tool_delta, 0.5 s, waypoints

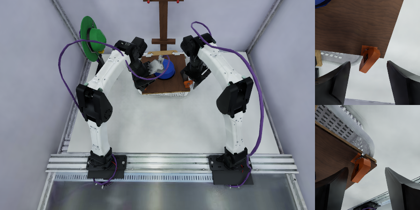R 148 682 492, 14 98 11, 69 -2 -72, 63. L -106 676 487, 31 95 7, 22 -1 -97, 63. Camera 842, -3 88 47, 100 4 0

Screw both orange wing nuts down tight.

R502483493524511384501 L502502505536491384501
